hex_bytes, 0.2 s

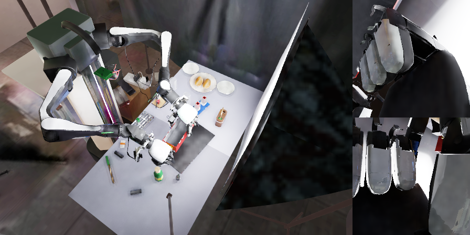R -69 1037 472, 25 87 42, -86 0 51, 18, tips 34 91 71, 35 46 75, 22 74 4, 40 70 -7, 51 71 -24. L 24 1028 625, -39 73 -57, 85 5 -52, 81, tips 30 -121 86, 32 -14 90, 20 -70 21, 33 -71 6, 48 -69 -7. Camera 1161, 0 83 56, 100 0 0

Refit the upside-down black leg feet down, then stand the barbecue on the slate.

7C17FD82C7FC7F87FFFFF8008008008008008008008008008008008008008008008128067EF800800800A1A800800800800800800800800800800800800800800800
